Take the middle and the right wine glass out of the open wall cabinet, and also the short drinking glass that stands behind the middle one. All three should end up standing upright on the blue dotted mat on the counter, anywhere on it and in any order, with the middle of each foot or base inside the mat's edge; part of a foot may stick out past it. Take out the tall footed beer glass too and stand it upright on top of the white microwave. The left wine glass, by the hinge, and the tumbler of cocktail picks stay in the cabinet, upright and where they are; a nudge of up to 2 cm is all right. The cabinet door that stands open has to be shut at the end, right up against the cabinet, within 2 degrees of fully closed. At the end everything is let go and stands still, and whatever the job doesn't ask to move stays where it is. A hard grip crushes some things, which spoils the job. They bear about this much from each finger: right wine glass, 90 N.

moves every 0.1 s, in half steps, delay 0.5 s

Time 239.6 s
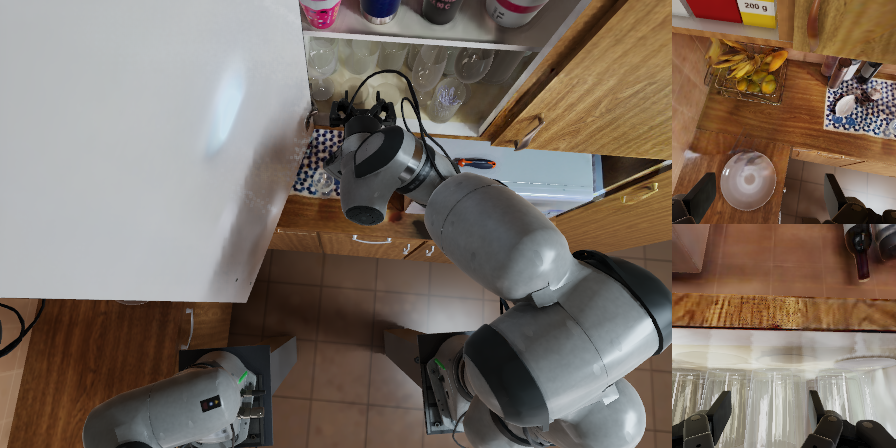C579 R513723369502545589400501502067e560617241 L366687287496588547600500509089e434627155

hold
hold
hold
hold
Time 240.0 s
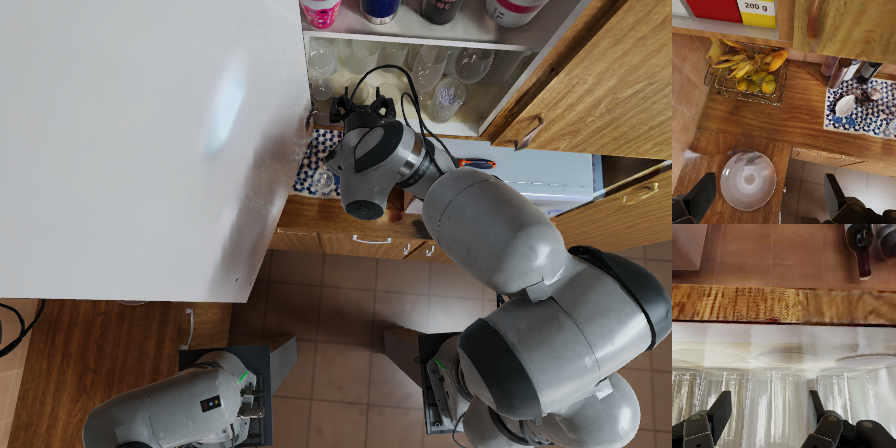C579 R513723371502545589400501502067e559618242 L366687287496588547600500509089e434627155

hold
hold
hold
hold
R502500520
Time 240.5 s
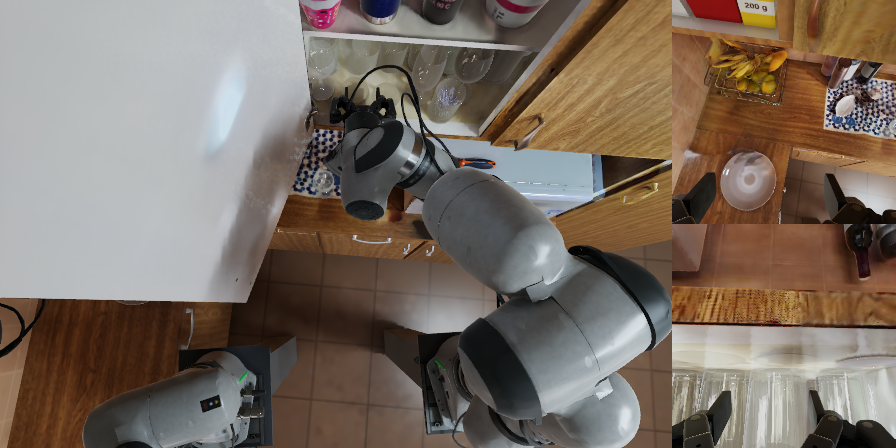C579 R513723370502545589400501502067e559618242 L366687287496588547600500509089e434627155

R504500543
R500502558
R499504556
R497502532
R500502526
R500502526
R499504534
R498504524
